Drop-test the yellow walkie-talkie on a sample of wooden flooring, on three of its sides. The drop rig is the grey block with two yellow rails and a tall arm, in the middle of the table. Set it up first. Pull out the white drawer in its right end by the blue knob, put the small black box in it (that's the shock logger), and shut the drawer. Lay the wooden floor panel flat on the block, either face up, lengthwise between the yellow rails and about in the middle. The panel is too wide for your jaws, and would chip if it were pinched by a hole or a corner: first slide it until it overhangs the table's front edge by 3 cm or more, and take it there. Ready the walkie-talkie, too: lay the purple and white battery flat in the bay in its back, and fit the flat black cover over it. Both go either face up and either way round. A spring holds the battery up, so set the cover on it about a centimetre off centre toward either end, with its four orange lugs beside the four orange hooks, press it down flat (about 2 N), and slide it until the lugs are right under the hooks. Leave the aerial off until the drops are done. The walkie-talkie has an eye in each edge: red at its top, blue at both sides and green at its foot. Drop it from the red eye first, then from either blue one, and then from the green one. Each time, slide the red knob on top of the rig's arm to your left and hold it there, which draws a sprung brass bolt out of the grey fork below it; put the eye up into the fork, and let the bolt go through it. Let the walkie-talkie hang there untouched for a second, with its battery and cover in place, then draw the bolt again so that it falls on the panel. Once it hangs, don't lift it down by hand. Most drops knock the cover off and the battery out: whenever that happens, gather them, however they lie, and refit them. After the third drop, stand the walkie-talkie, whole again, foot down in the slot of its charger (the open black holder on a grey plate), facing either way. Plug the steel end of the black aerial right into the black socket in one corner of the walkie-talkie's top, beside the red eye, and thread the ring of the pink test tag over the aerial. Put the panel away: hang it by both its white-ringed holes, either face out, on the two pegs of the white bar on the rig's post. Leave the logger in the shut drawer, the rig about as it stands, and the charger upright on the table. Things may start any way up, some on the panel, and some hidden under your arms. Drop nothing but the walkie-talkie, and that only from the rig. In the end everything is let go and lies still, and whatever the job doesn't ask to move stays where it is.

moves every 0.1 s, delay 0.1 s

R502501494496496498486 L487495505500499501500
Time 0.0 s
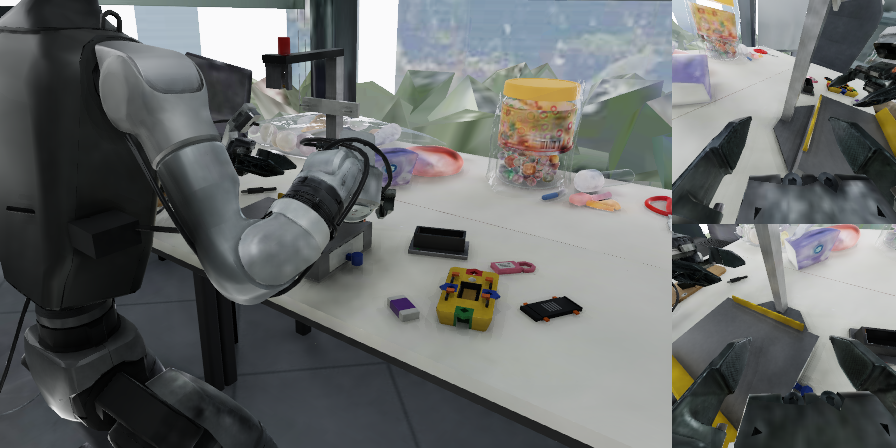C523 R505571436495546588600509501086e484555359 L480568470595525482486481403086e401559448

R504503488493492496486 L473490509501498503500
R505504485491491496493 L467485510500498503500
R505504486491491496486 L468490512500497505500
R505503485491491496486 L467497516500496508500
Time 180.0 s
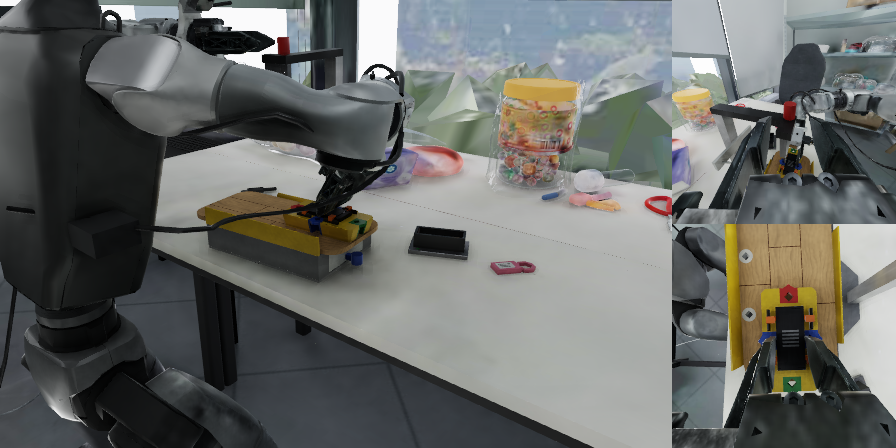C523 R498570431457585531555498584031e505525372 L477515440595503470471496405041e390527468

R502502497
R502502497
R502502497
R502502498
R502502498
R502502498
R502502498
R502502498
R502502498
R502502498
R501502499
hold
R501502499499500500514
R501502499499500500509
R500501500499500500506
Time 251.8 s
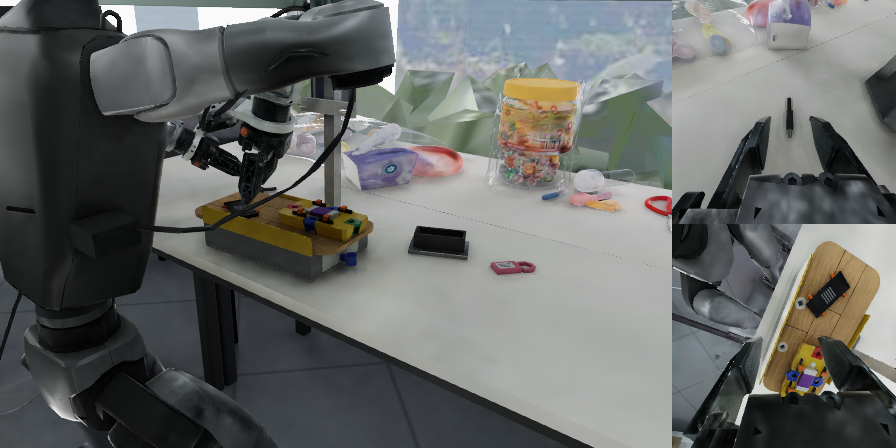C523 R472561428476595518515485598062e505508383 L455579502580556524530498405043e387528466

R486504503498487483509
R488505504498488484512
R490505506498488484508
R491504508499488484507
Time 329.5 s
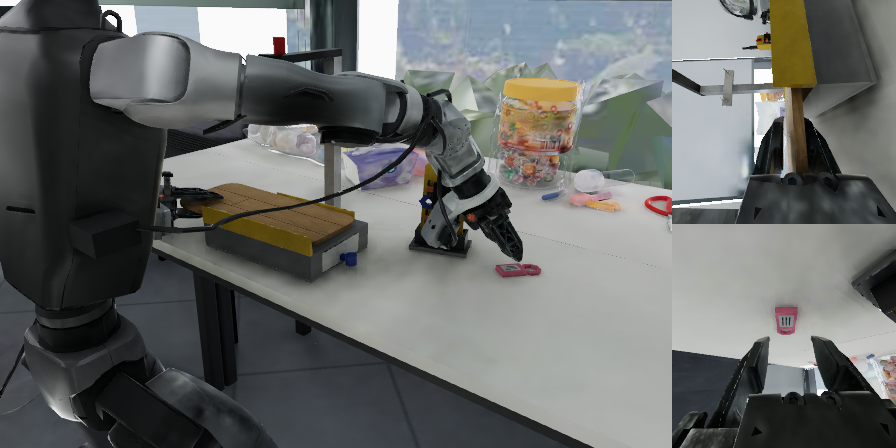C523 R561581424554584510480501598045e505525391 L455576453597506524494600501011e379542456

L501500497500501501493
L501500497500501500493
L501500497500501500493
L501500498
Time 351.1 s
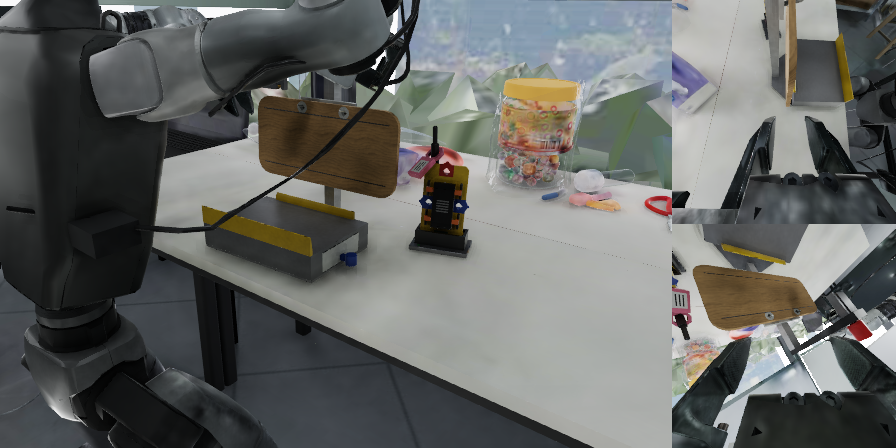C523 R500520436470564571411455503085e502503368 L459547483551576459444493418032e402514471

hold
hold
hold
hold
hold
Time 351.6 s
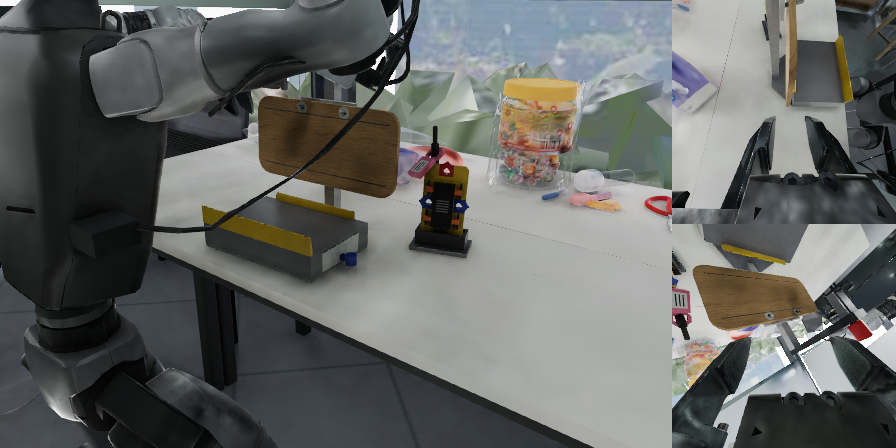C523 R500520436470564571411455503085e502503368 L459547483551575459444493417032e401514471

hold
hold
hold
hold
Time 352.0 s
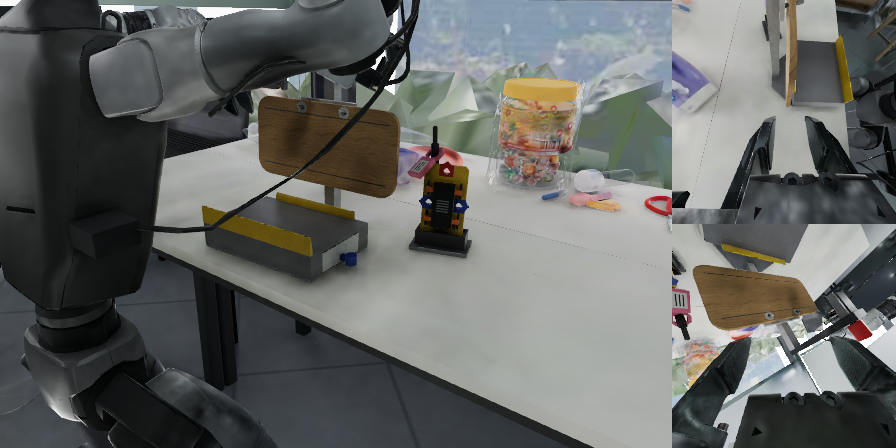C523 R500520436470564571411455503085e502503368 L459547483551575459444493417032e401514471

hold
hold
hold
hold
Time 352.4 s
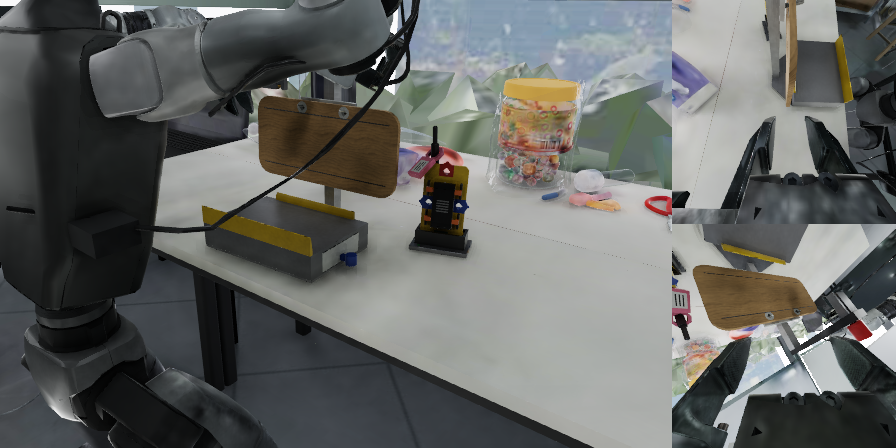C523 R500520436470564571411455503085e502503368 L459547483552575459444493417032e401514471

done
